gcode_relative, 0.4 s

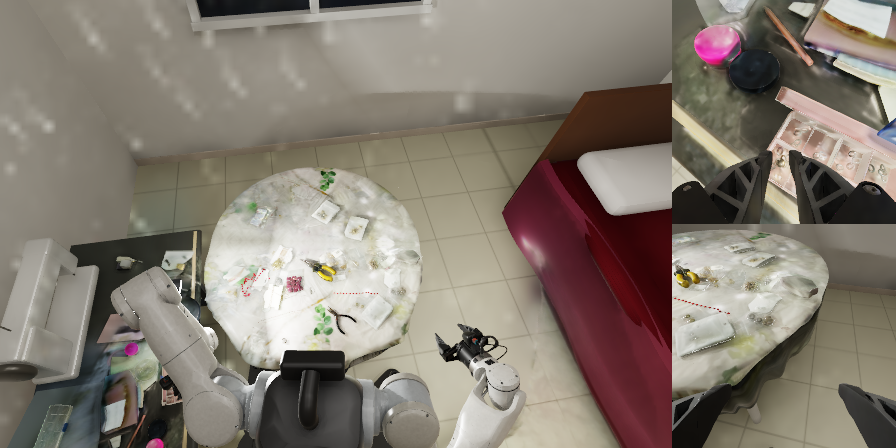R 252 -405 124, 74 32 -59, 39 -92 0, 82. L 72 449 14, -41 41 -81, 71 71 0, 13. Camera -83 -41 1305, 53 0 -85, 2 -100 1

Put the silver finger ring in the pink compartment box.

T2 G91 G1 X-0.4 Y-1.2 Z12.7 A0.2 B0.2 C0.2 S26.0
